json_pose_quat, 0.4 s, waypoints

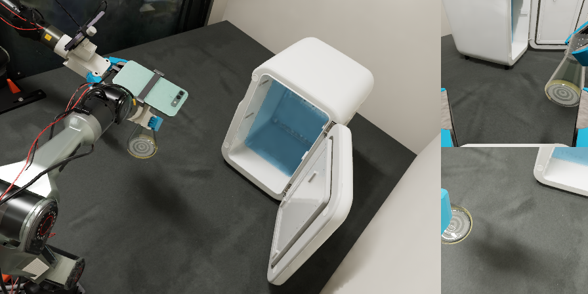R 297 -85 206, 52 43 -74, 63 -77 0, 41. L 308 68 179, 69 -65 -31, -68 -73 0, 157. Camera -57 -698 873, 52 49 -70, 83 -49 27
{"right": {"position": [0.297, -0.085, 0.206], "rotation": [0.123, -0.877, -0.314, -0.342], "gripper": 0.041}, "left": {"position": [0.308, 0.068, 0.179], "rotation": [0.215, 0.753, -0.299, 0.546], "gripper": 0.157}}

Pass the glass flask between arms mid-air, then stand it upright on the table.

{"right": {"position": [0.321, 0.011, 0.245], "rotation": [0.140, -0.860, -0.363, -0.329], "gripper": 0.030}}
